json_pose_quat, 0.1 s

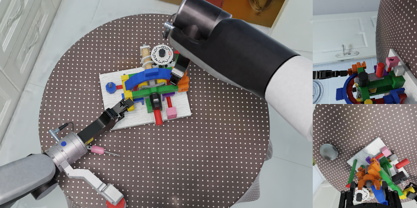R 512 -39 182, 7 8 -99, -90 43 -3, 55. L 435 81 122, 70 -70 -13, -3 16 -99, 16. Camera 123 -6 1075, 32 2 -95, 6 -100 0
{"right": {"position": [0.512, -0.039, 0.182], "rotation": [0.049, -0.535, 0.843, 0.013], "gripper": 0.055}, "left": {"position": [0.435, 0.081, 0.122], "rotation": [0.278, -0.258, 0.707, -0.596], "gripper": 0.016}}

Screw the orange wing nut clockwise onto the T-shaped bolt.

{"right": {"gripper": 0.050}, "left": {"rotation": [0.277, -0.258, 0.707, -0.597], "gripper": 0.000}}
